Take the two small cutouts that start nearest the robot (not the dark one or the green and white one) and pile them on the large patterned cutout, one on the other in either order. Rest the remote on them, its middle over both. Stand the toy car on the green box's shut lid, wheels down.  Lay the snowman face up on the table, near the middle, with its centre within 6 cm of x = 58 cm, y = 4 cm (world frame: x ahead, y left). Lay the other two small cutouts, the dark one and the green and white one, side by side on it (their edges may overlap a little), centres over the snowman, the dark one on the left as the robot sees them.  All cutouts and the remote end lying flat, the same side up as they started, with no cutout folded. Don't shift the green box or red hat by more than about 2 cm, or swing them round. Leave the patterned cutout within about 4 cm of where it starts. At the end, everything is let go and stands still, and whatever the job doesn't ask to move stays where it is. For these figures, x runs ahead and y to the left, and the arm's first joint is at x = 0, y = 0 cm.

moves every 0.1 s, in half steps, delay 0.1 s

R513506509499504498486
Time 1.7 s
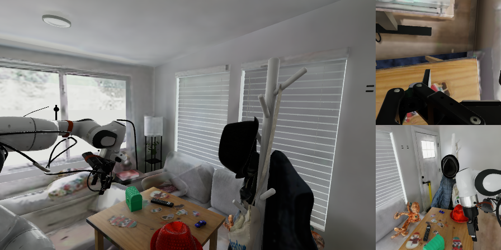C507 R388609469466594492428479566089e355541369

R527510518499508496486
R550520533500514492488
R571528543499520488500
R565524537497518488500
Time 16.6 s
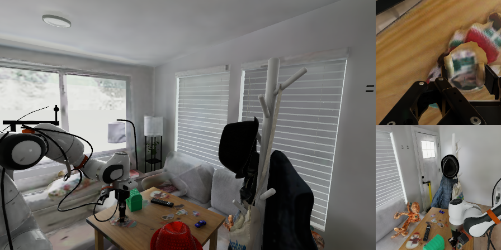C507 R415655483498600498465501594050e365536389

R493514496503504495490
R493510498503506495490
R495508497503506495490
R495506497503504497514
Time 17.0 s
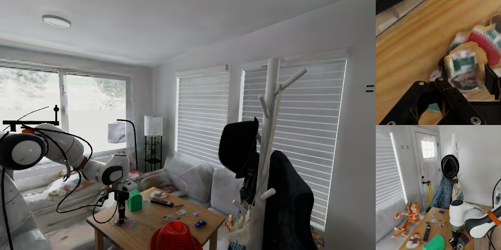C507 R415656483498600498465501594050e365536389

R497506497503504497513
R498506499503504497513
R495504497503504497505
R495502497
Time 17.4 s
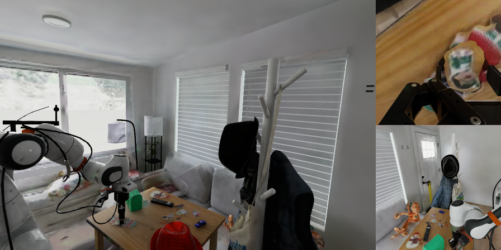C507 R415657483499600499467500594063e365536389

R497498497
R499494496
R499494498
R501496498
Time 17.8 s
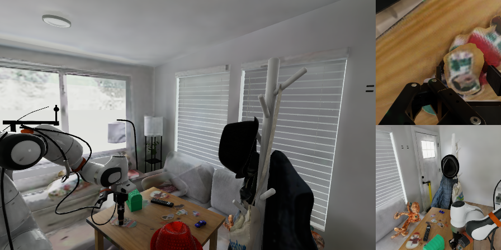C507 R414657483500600500467500595063e365536388

R499498498
hold
hold
hold
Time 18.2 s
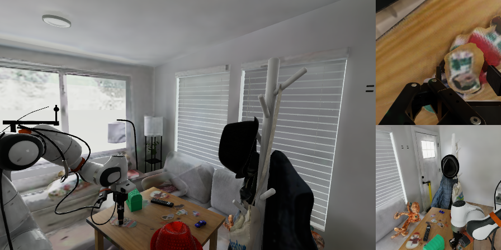C507 R414657483500600500467500595063e364537387

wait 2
R500484500
R502468499
R529458499498498501513
R554450494498496501513
R584462490496494501511
R606476485496492501500
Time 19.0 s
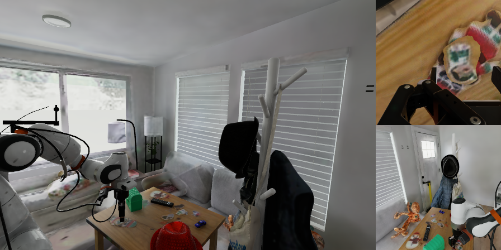C507 R418651483501600502467498595076e364537387

R609490484494490502500
R609502497492490502500
R608508509492488502500
R604510520493488504500
